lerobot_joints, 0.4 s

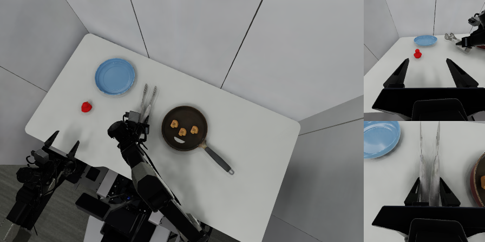R joints 62 137 -98 6 -39 33, 356 104 31, 82 17 -55, 21 -98 0, 43. L joints 0 2 -1 1 -1 3, 125 329 100, 100 -1 -7, -1 -100 -5, 97. Camera 230 -167 939, 20 10 -97, 43 -90 -1
{"right_j1.pos": 61.5, "right_j2.pos": 137.3, "right_j3.pos": -98.0, "right_j4.pos": 5.7, "right_j5.pos": -39.2, "right_j6.pos": 32.6, "right_grip.pos": 44, "left_j1.pos": 0.2, "left_j2.pos": 1.9, "left_j3.pos": -0.6, "left_j4.pos": 0.8, "left_j5.pos": -1.3, "left_j6.pos": 2.7, "left_grip.pos": 100}

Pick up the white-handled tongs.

{"right_j1.pos": 61.5, "right_j2.pos": 138.1, "right_j3.pos": -95.8, "right_j4.pos": 3.7, "right_j5.pos": -38.7, "right_j6.pos": 32.3, "right_grip.pos": 69, "left_j1.pos": 0.2, "left_j2.pos": 1.9, "left_j3.pos": -0.6, "left_j4.pos": 0.8, "left_j5.pos": -1.3, "left_j6.pos": 2.7, "left_grip.pos": 100}
